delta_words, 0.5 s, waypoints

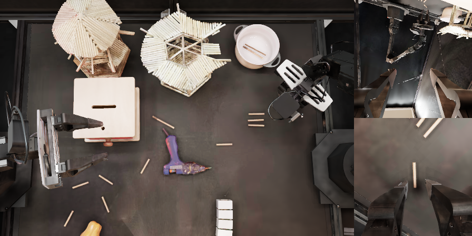R 305 840 189, -11 98 -14, -71 2 70, 25. L -147 627 58, 98 9 19, -20 21 96, 58. Camera 871, 1 99 16, 100 -1 0

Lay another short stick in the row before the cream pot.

R left 2 down 20 near 3 tipaway 0 open 1 L right 0 tipaway 0
